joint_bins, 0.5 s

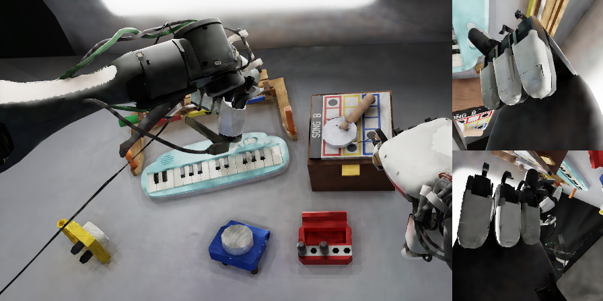R joints -71 -42 46 20 63 -68, 384 -221 97, -1 62 -78, -90 -35 -27, 94, tips 32 134 71, 38 10 80, 22 76 5, 36 77 -8, 48 76 -26. L joints 10 -109 102 41 63 14, 502 38 70, -30 -27 -91, 91 20 -36, 26, tips 37 -92 64, 37 -39 67, 23 -70 6, 37 -68 -8, 51 -65 -21. Camera 6 -211 719, 56 29 -77, 20 -96 -22

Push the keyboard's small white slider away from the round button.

128 128 128 128 128 128 255 128 128 128 128 128 128 128 128 128 128 128 128 128 128 128 125 122 143 111 118 137 61 128 128 128 128 128 128 128 128 128 128 128 128 128 128 128
